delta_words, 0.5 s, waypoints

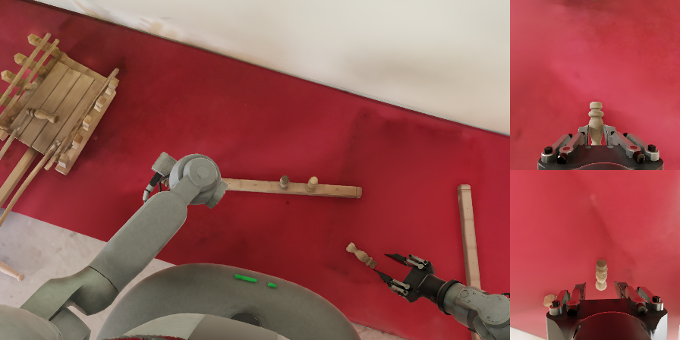R 288 1193 114, -54 73 43, -62 0 -79, 42. L -193 1235 302, -28 94 18, 53 0 85, 20. Camera 1250, 0 96 27, 100 0 0

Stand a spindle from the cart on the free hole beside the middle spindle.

R right 1 down 2 near 2 tipaway 0 open 1 L right 1 down 1 near 2 tipaway 0 close 20
